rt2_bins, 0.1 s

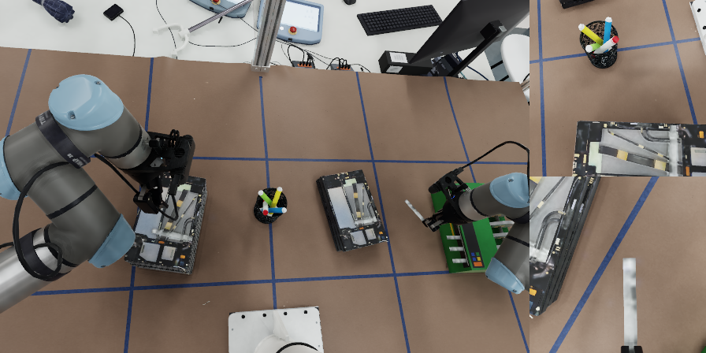R 337 -467 123, 0 -1 -100, 51 -86 1, 8. L 393 274 297, -5 -26 -97, -98 19 0, 88. Camera 149 195 980, 36 -18 -92, -7 -98 17

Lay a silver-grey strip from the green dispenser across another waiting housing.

0 128 128 128 128 128 128 255 128 128 128 128 128 128 0
